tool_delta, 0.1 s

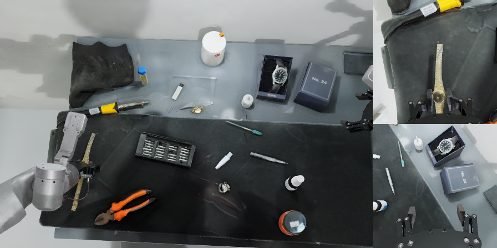R 393 1006 302, -48 82 31, 54 0 84, 71. L -266 1155 199, 5 94 34, 99 0 -15, 24. Camera 1208, 0 97 26, 100 0 0

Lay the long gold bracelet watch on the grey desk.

R500500500500500500500 L521515501500500501489
